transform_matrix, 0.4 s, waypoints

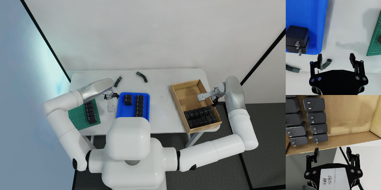R 454 -517 168, 21 2 -98, 95 24 21, 69. L 502 192 111, 26 4 -97, -15 99 0, 69. Camera -164 -40 1218, 53 0 -85, 0 -100 0
right matrix: -0.235 0.949 0.211 0.454 0.972 0.235 0.022 -0.517 -0.029 0.210 -0.977 0.168; gripper: 0.069
left matrix: -0.954 -0.152 0.257 0.502 -0.147 0.988 0.038 0.192 -0.260 -0.001 -0.966 0.111; gripper: 0.069

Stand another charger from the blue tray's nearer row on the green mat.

right matrix: -0.235 0.949 0.210 0.454 0.972 0.236 0.022 -0.517 -0.029 0.209 -0.977 0.168; gripper: 0.070
left matrix: -0.959 0.042 0.282 0.508 0.039 0.999 -0.015 0.077 -0.282 -0.003 -0.959 0.098
